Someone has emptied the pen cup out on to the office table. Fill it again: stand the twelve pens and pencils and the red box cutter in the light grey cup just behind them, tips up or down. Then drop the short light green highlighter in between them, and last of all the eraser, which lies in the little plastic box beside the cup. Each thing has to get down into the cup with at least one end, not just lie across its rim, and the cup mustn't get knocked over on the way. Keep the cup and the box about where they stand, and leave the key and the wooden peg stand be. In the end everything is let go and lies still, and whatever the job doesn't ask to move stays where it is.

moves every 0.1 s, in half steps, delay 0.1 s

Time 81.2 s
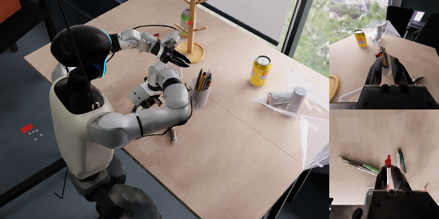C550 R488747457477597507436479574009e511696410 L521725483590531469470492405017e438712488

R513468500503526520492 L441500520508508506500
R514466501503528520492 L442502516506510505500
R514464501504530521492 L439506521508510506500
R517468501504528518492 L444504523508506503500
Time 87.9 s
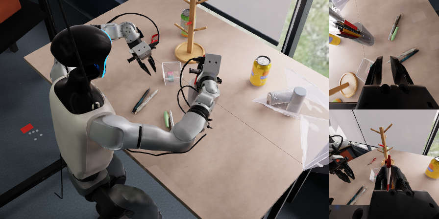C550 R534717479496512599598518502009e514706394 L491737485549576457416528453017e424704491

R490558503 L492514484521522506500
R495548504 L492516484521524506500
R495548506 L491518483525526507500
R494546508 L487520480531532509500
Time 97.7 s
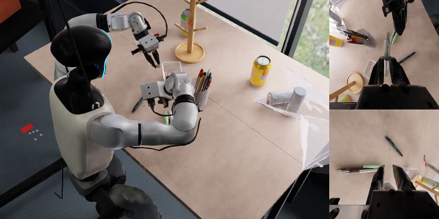C550 R495742459463587533476457587019e514701398 L495726484545579459416522451010e431693491

R465514516498464470500 L537440518465464486492
R468514516496464469500 L535440520467464487492
R468518516496464469500 L535440520467464487492
R466518514496462469500 L535440520467464487492e516504499
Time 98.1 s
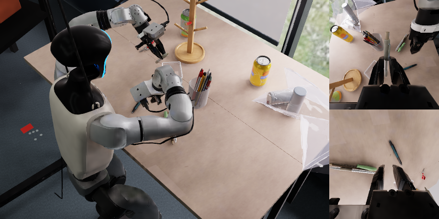C550 R488745462472593524451465580019e512702406 L501719488559568456430516430010e433693491

R471518515496464469500 L535442520465464486492e517504498
R471518515496464469500 L536440522465464486492
R471520515495466471500 L533446523467464487492
R484514511496478479500 L523456513477476490492
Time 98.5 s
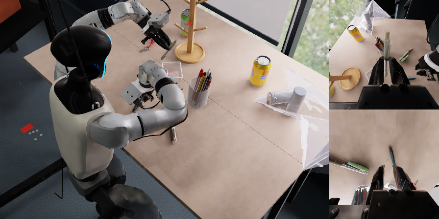C550 R481749465483597516429477566019e508701415 L506712491571557460448504415010e435693491

R488512509497480480500 L510468503488490493492
R488512509499480482500 L504476498494498495492
R481512511497476480500 L504480495496500495492
R490508507498484486500e483484522 L502480494496502495492
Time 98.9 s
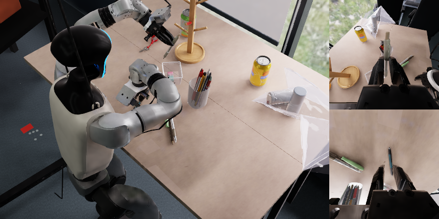C550 R477751466492599513418486556019e504701420 L508710493576553462456499410010e437693491

R494508505500488487500 L502480494498502493492
R496510502499490489500 L502482494499502494492
R492514504499488489500 L502484494
R492512507499486489500 L500490497
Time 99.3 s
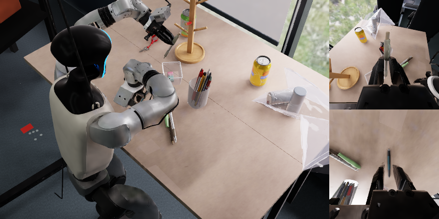C550 R475753467498599511413493549019e501699424 L508709493576552462456499410010e437693491

R492512507500484487500 L498496499
R495506506500490490500
R499502504500494493500
hold
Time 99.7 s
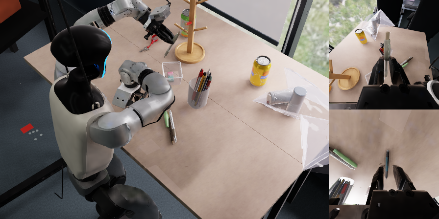C550 R474755467502599511410497543019e499700426 L508708492577551461455500411010e436693491

hold
hold
hold
hold
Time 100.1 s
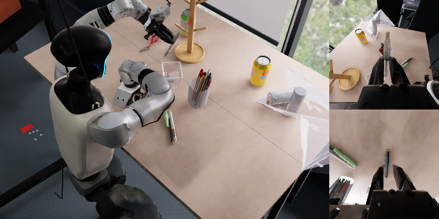C550 R474755468503599511409498542019e499699426 L508708492577551461455500411010e436693491

hold
hold
R502520501
R502538504
R502546504
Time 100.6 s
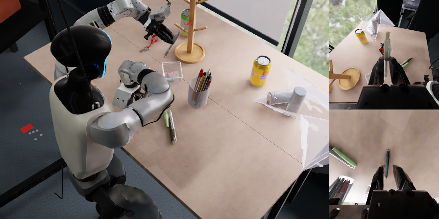C550 R474756468504599511409499542019e498700427 L508708492577551461455500411010e436693491

R504542505
R505534504
R503530502
R504524501
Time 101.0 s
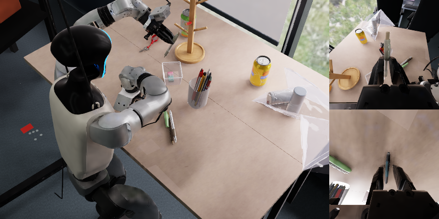C550 R474763469504599511409499542019e497704427 L508708492577551461455500411010e436693491

R503520500
R501512498
R500506497
R497504498499502502487
